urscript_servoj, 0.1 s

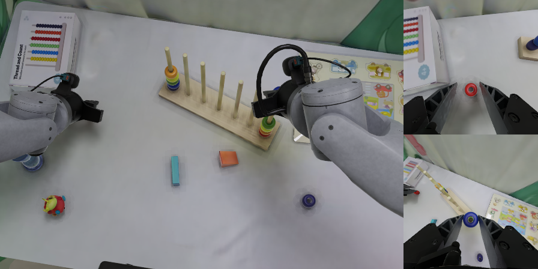R joints -18 -27 14 -124 129 46 -57, 424 -127 251, 46 20 -87, 41 -91 0, 28. L joints 5 -25 40 -104 -106 10 27, 419 277 38, 50 -7 -87, -14 -99 0, 43. Camera 81 -39 1092, 28 4 -96, 16 -99 0
servoj([-0.3211, -0.4741, 0.2488, -2.1566, 2.2461, 0.8102, -1.0000]) # right
rq_move(165) # right
servoj([0.0942, -0.4345, 0.7013, -1.8140, -1.8493, 0.1706, 0.4726]) # left
rq_move(115) # left

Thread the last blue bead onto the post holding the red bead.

servoj([-0.3385, -0.4715, 0.2435, -2.1597, 2.2220, 0.7999, -0.9879]) # right
rq_move(255) # right
servoj([0.1095, -0.4387, 0.7038, -1.8190, -1.8444, 0.1523, 0.4796]) # left
rq_move(113) # left
